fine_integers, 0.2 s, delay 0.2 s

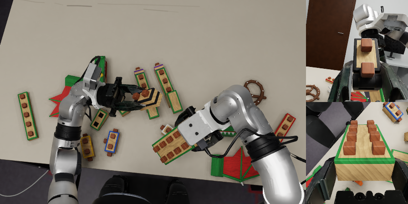R 238 -96 229, -27 46 -85, 76 64 10, 64. L 308 13 273, -10 -94 34, -96 18 20, 31. Camera 99 -30 919, 30 3 -95, 9 -100 0
23831,-9596,22896,-10902,-24156,-4425,6366,30756,1257,27276,9674,-8663,10813,3135

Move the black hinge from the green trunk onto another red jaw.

22389,-9491,21392,-5572,-27369,-3336,2256,31372,1290,27393,9460,-8733,10735,0
